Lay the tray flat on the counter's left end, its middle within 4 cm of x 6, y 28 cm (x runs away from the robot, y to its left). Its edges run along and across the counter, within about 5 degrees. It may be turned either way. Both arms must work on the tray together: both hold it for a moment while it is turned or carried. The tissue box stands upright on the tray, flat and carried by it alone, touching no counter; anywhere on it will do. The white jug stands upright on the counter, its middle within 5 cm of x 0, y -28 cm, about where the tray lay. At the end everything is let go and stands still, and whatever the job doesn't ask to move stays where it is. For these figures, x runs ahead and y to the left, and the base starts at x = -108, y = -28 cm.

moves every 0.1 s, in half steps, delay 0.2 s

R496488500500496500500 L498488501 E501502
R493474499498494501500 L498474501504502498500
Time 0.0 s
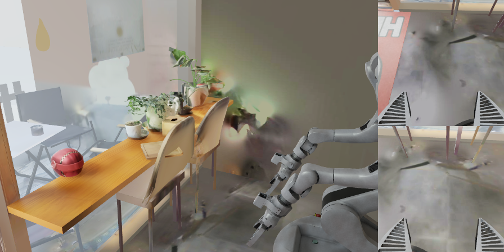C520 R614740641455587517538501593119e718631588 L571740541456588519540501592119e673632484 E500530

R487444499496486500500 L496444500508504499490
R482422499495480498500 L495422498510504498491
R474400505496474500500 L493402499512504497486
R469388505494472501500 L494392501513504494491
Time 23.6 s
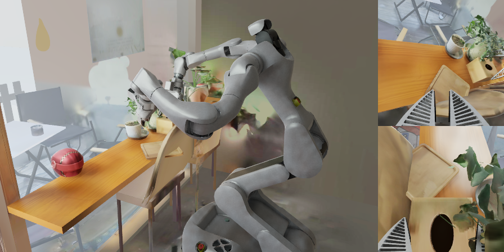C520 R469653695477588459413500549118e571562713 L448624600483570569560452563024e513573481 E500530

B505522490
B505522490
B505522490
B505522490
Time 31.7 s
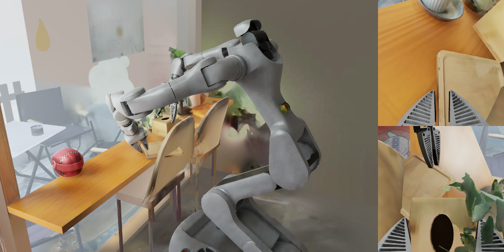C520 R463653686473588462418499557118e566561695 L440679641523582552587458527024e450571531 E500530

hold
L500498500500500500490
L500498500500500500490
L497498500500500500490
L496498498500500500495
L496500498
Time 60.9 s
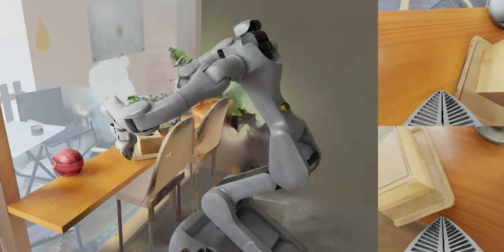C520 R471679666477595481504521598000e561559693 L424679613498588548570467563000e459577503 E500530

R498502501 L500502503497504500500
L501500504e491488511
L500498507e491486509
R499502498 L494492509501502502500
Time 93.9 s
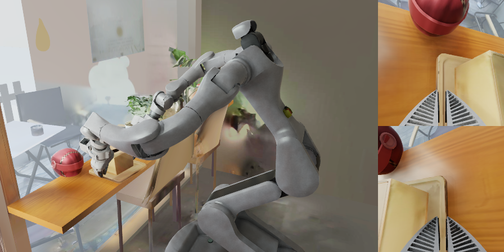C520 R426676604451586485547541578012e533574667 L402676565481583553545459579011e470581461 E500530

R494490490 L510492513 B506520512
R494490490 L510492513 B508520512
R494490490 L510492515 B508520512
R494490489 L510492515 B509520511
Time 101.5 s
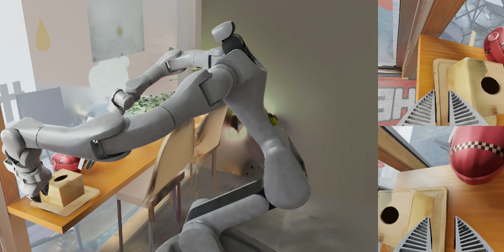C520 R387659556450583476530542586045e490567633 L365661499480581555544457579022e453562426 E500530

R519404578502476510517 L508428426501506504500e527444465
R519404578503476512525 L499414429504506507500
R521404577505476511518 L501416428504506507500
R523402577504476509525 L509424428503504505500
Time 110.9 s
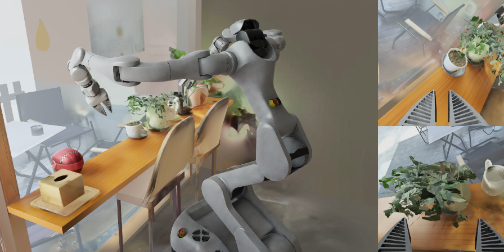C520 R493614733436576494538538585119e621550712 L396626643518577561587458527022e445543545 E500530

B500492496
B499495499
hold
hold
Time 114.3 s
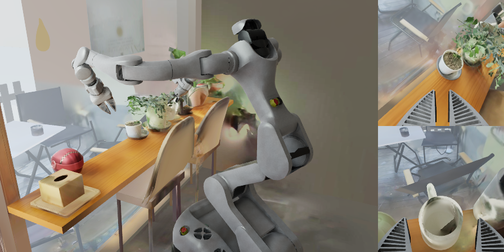C520 R466656784447576538559500581119e582572713 L399626649519577561587458525022e446543550 E500530

R492516500
R493516502
R493518502
R494516500
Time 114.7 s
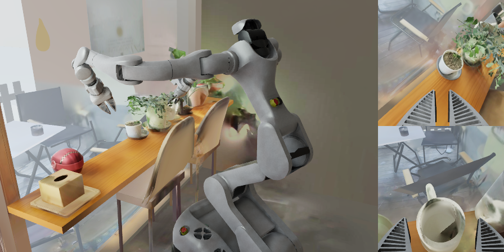C520 R465658785447576538559500581119e579574712 L399626649519577561587458525022e446543550 E500530

R496512499
R496510499
R499508499
R500506497
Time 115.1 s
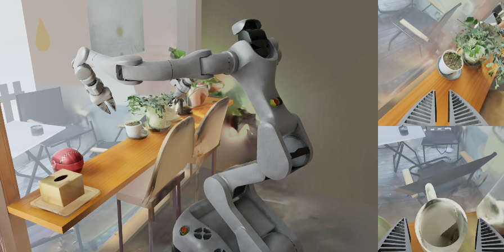C520 R463660786447576538559500581119e576575710 L399626649519577561587458525022e446543550 E500530

R501506499
R501504499
R501504496501498499460
R500502497501498499460
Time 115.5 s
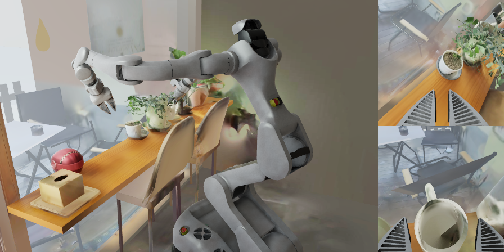C520 R463661786448576538559500581119e575575710 L399626649519577561587458525022e446543550 E500530

R501502501500500500460
R501502501500500500460
R501500501500500500460
R501500501500500500460
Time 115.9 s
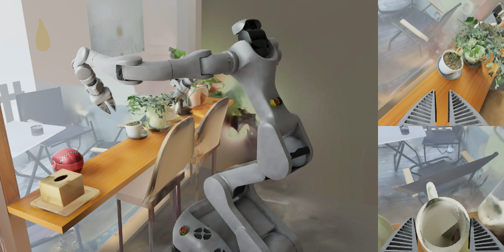C520 R463661786447576538558500581095e576575710 L399626649519577561587458525022e446543550 E500530

R501496501
R503490500
R504480498
R504470498
R501470501
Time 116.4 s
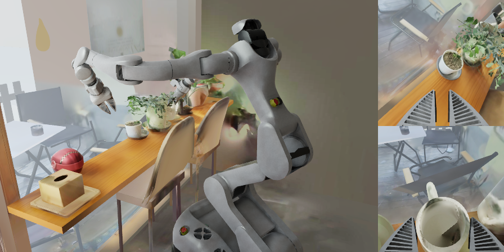C520 R464661785448576538558499581095e576575710 L399626649519577561587458525022e446543550 E500530

R499472501
R497480500
R496488499
R496492499
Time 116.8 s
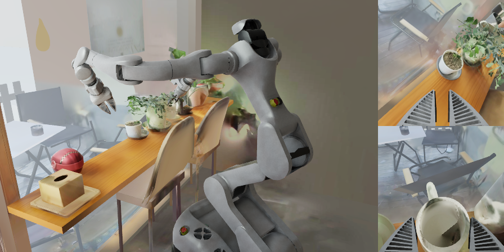C520 R465657786448576538558499581095e578573712 L399626649519577561587458525022e446543550 E500530

R494492498
R496492499
R494490500
R497494500
R496496499
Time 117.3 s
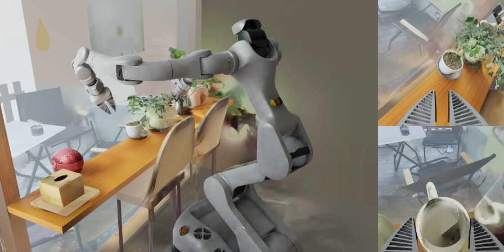C520 R465657785448576538558499581095e578572712 L399626649519577561587458525022e446543550 E500530

hold
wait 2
R508492497500496500490
R518484492500492500490
R540468482500484500490
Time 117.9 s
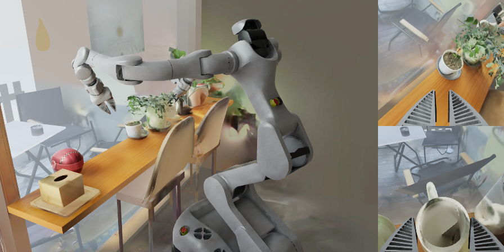C520 R464656785447576538558500582095e580572712 L399626649519577561587458525022e446543550 E500530

R557456475501478499490
R573442472501472499490
R582432468500470500490
R587428468500470500490
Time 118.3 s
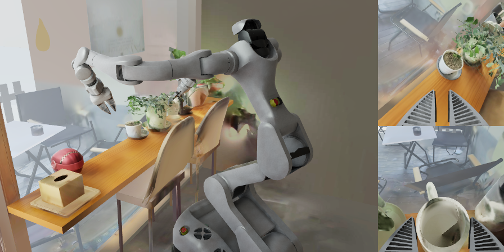C520 R471649780443576531547500588095e591567716 L399626648519577561587458525022e446543550 E500530

R586426467500470500490
R574428462500470500490
R563428457500470500490
R535430446500472500490
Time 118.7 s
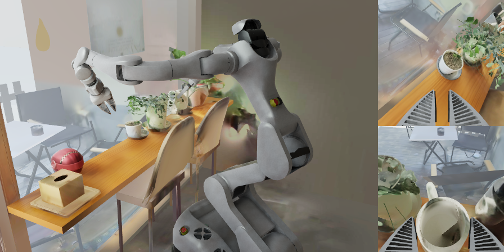C520 R485637773438576518528500596095e608559717 L399626648519577561587458525022e446543550 E500530

R512432436500476500490
R486436423500478500490
R472440417500478500490
R465436413500478500490
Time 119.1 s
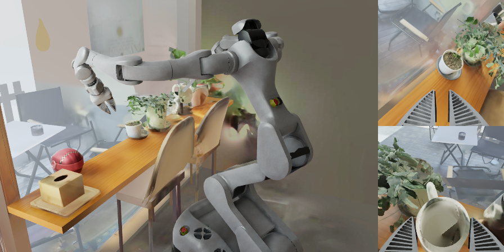C520 R492622760436577505508500600095e617552716 L399626649519577561587458525022e446543550 E500530

R462436410501478499490
R462436410500478500490
R462436407500476500490
R463438409500478500490
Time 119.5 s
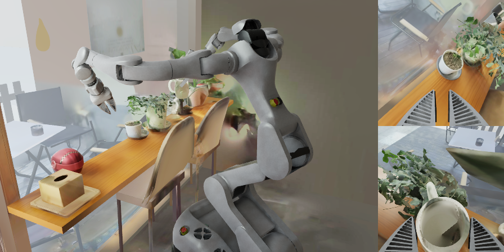C520 R486610743436577496493500600095e614547716 L399626649519577561587458525022e446543550 E500530

R463438409500478500490
R463438409500478500490
R463438409500476500490
R463438409500476500490
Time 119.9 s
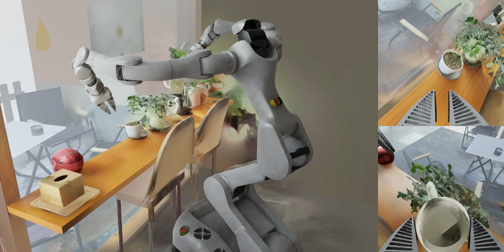C520 R478597726437577486478500598095e608540717 L399626649519577561587458525022e446543550 E500530

R464438411500478500490
R467444420501482499490
R469450427501482499490
R479466449500488500490
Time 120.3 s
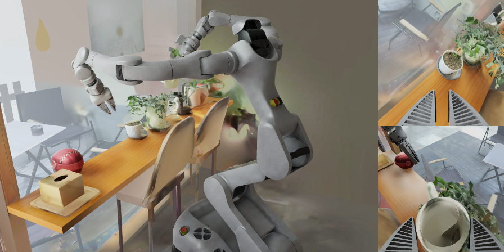C520 R471585708440576477464500593095e600533716 L399626649519577561587458525022e446543550 E500530

R487478467500492500490
R495490485
R498496493
hold
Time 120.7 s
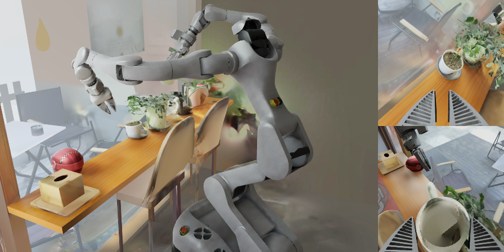C520 R467579699442577473457500590095e594529715 L399626649519577561587458525022e446543550 E500530

hold
R494508489500498500490e494500500
R475530456499492499490e479500497
R450560412496484499490e456498493
R430588371494480500490e434498487
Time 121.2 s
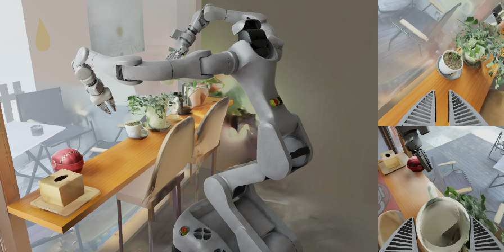C520 R467579698442577472456500590095e593528715 L399626649519577561587458525022e446543550 E500530

R421610345493480499490e417498479
R426630327491482498490e403500470
R432646330491488498490e400504462
R440654348493496499490e399506454
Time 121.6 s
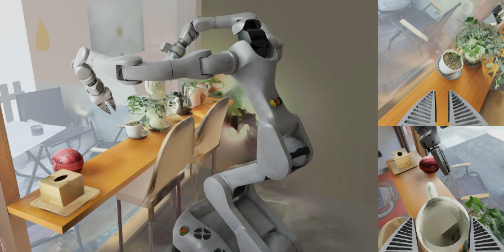C520 R454598672447576462446504584095e580528711 L399626649519577561587458525022e446543550 E500530

R450658375496504499490e403508446
R458652412500510500490e410508442
R466640448506516502490e420510440
R470622479510518504490e431510442
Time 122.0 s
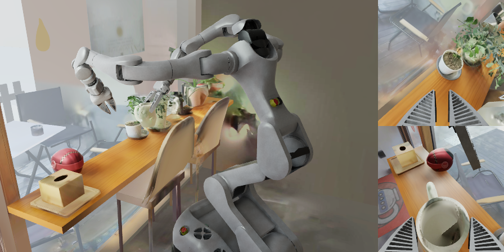C520 R443629647448575460447509585095e561528702 L399626649519577561587458525022e446543550 E500530

R479598500511516502490e444510448
R484572509510512504490e459510459
R488540511507508504490e476506476
R493516502e490504491
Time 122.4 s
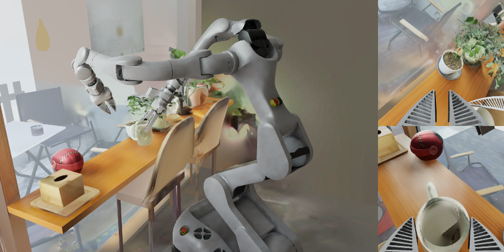C520 R438651645443577472458503591094e549530693 L399626649519577561587458525022e446543550 E500530

R497504500
R497504503
R499502504
R499502504
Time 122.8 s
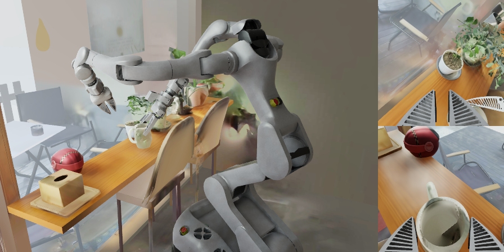C520 R437654646441577475460500592094e547530690 L399626649519577561587458525022e446543550 E500530

R497502503
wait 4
R500510503
R502522504501502501490
R504526501
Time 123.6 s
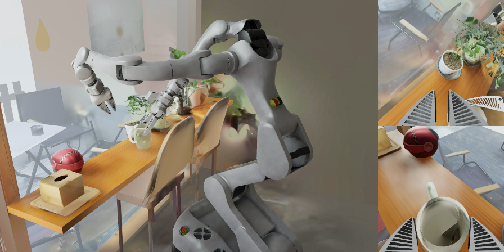C520 R436655646441577475461500592094e547531690 L399626649519577561587458525022e446543550 E500530

R504526496e504532517
R504522496e507534519
R506518500
R504512501
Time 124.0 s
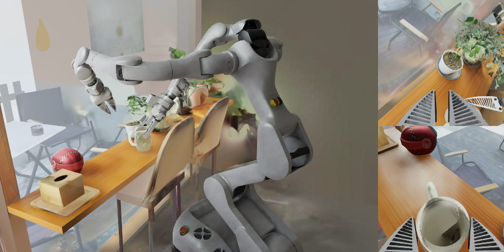C520 R436659647440576476461499592094e546535691 L399626649519577561587458525022e446543550 E500530

R503506500
hold
hold
R501502499500500500527
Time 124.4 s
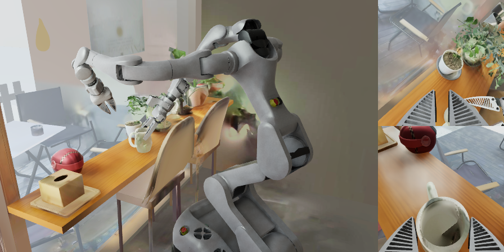C520 R437661647440576476462499592094e547538693 L399626649519577561587458525022e446543550 E500530

R501502499500500500527
R501500499499498499525
R503500497499498499505
hold
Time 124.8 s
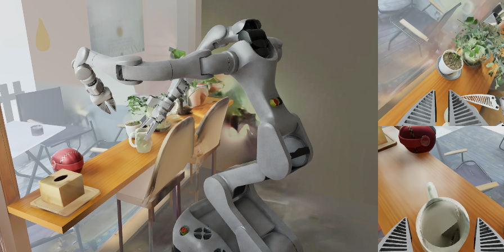C520 R436661647440576476462499592117e547538693 L399626649519577561587458525022e446543550 E500530

R504504498
R504502498
R509492502
R513480503
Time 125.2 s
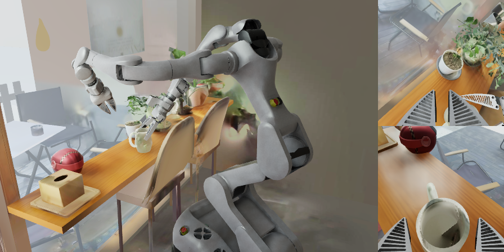C520 R436661647440576475461500592119e547537693 L399626649519577561587458525022e446543550 E500530

R522454511
R531432517e540444522
R532410521e551428521
R533398526
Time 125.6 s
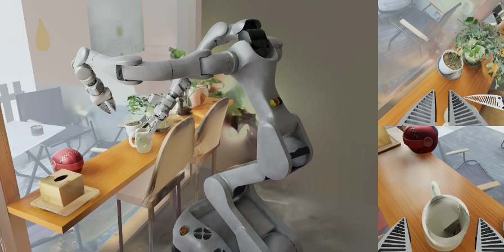C520 R441656647441577474461501592119e550532694 L399626649519577561587458525022e446543550 E500530

R525398523
R519406517
R511432512
R506452508
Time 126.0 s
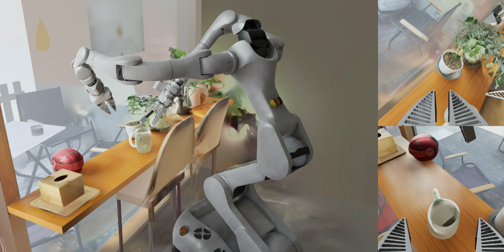C520 R447639651441577475461500592119e559519697 L399626649519577561587458525022e446543550 E500530

R503476503
R500488500
R500496500
hold
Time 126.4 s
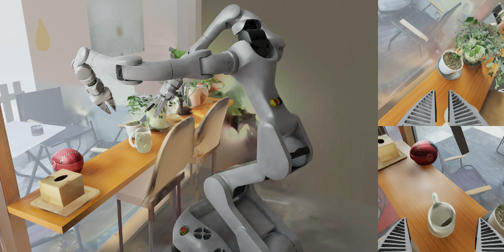C520 R449631652441576475461500592119e564513697 L399626649519577561587458525022e446543550 E500530

hold
hold
hold
hold
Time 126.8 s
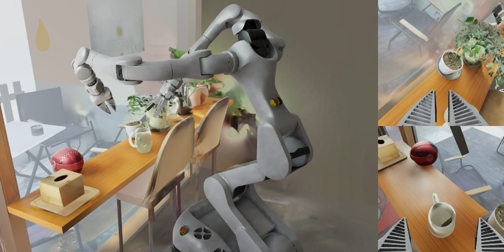C520 R449631652441576475461500592119e564513697 L399626649519577561587458525022e446543550 E500530

hold
hold
hold
hold
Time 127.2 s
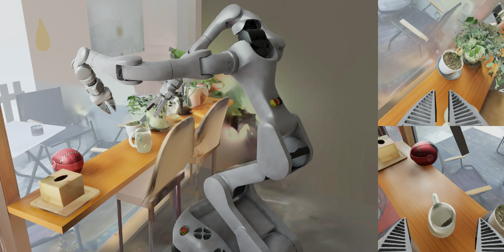C520 R449631652441576475461500592119e564513697 L399626649519577561587458525022e446543550 E500530

hold
hold
hold
hold
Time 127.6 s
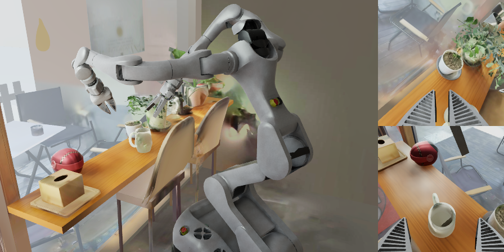C520 R449631652441576475461500592119e564513697 L399626649519577561587458525022e446543550 E500530

hold
hold
hold
hold
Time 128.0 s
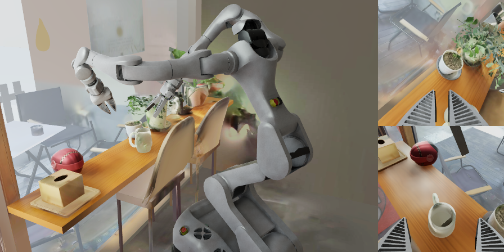C520 R449631652441576475461500592119e564513697 L399626649519577561587458525022e446543550 E500530

done
